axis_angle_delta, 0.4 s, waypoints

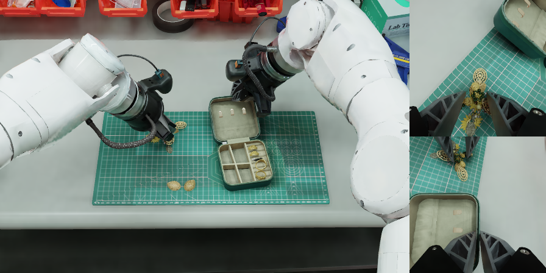R 653 -96 58, 24 43 -87, 94 10 31, 4. L 606 52 26, 28 -38 -88, -81 -59 0, 27. Camera 2 0 850, 57 -3 -82, -4 -100 0

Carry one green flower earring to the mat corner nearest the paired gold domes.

right position: 0.1 0.1 -0.4; rotation: -0.81 0.59 -0.04 1.9; gripper: 0.3
left position: 0.0 0.0 -0.3; rotation: -0.80 0.51 -0.33 0.2; gripper: 2.6
